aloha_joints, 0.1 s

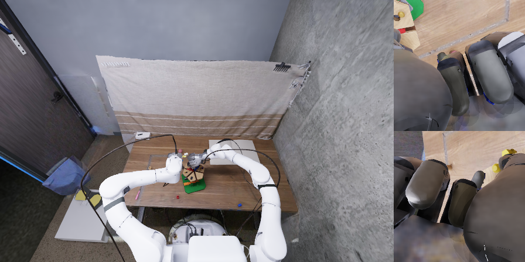R joints 41 -22 -112 -68 -85 25 -41, 625 87 221, 53 20 -83, 30 -95 -4, 25, tips -13 -150 234, -9 -178 233, 4 -138 136, 28 -137 128, 36 -151 114. L joints -64 51 120 -134 -22 76 -22, 535 170 322, -15 2 -99, 90 42 -13, 56, tips -61 137 223, -59 202 224, -24 140 124, -1 144 121, 16 150 113. Camera -42 73 1317, 67 -2 -74, -2 -100 1
[-1.124, 0.889, 2.095, -2.335, -0.379, 1.329, -0.391, 0.59, -0.061, 0.137, 0.223, -0.059, 0.202, 0.224, -0.024, 0.140, 0.124, -0.001, 0.144, 0.121, 0.016, 0.150, 0.113, 0.723, -0.392, -1.962, -1.187, -1.475, 0.432, -0.716, 0.27, -0.013, -0.150, 0.234, -0.009, -0.178, 0.233, 0.004, -0.138, 0.136, 0.028, -0.137, 0.128, 0.036, -0.151, 0.114]

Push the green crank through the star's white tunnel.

[-1.077, 0.974, 2.117, -2.369, -0.365, 1.365, -0.317, 0.61, -0.061, 0.137, 0.223, -0.059, 0.202, 0.224, -0.024, 0.140, 0.124, -0.001, 0.144, 0.121, 0.016, 0.150, 0.113, 0.746, -0.451, -1.947, -1.267, -1.435, 0.431, -0.686, 0.47, -0.016, -0.141, 0.237, -0.013, -0.187, 0.237, 0.004, -0.138, 0.136, 0.028, -0.137, 0.128, 0.036, -0.151, 0.114]
